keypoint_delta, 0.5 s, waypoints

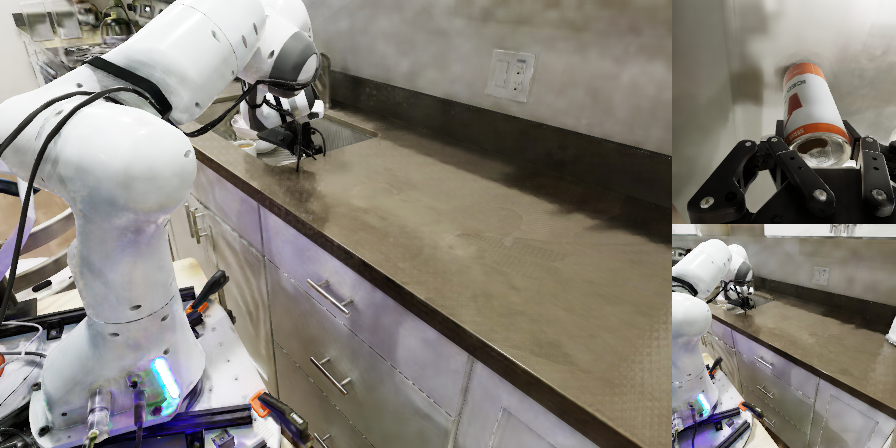R -77 524 1212, 22 96 20, -71 1 71, 58. Camera 438, 0 51 86, 100 0 0

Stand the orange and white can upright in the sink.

R499504506471500532529498474
